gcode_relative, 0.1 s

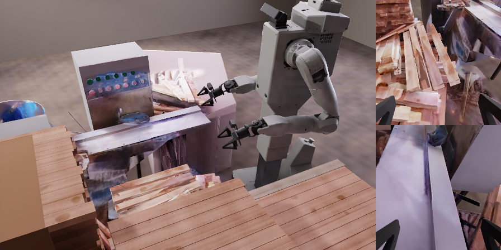R 440 -261 114, 93 -3 -38, 10 -95 30, 89. L 448 234 128, 94 -3 -35, -2 -100 2, 89. Base. Head 3 58. Camera 947 1622 1240, -18 -81 -56, -98 22 0

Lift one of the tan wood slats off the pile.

M100 (base) 4.6 -1.7 0.1
